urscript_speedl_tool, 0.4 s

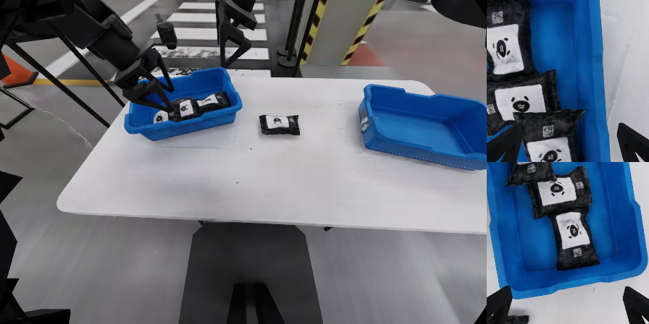R -49 153 404, -45 89 3, -15 -11 98, 92. L -185 212 307, 35 93 9, 23 1 -97, 79. Base. Camera 331, 0 87 50, 100 0 0

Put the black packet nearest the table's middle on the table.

speedl(in_tool([0.044, 0.030, 0.107, 0.06, 0.02, -0.14]), a=5) # right
rq_move(20) # right
speedl(in_tool([-0.086, -0.023, -0.033, 0.03, 0.13, -0.09]), a=5) # left
rq_move(51) # left
set_base([0.000, 0.000, 0.006])
